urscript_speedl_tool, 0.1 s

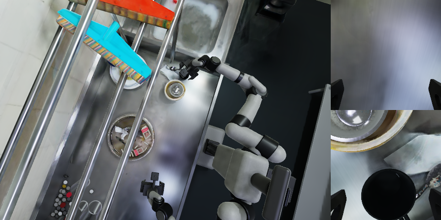R 137 1000 337, -37 90 -22, -66 -9 75, 88. L -78 958 -372, -8 98 17, 98 10 -14, 90. Camera 1081, 0 100 8, 100 0 0

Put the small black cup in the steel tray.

speedl(in_tool([-0.006, -0.004, 0.017, 0.00, 0.00, 0.00]), a=5) # right
rq_move(0) # right
speedl(in_tool([0.000, 0.000, 0.000, 0.00, 0.00, 0.00]), a=5) # left
rq_move(0) # left
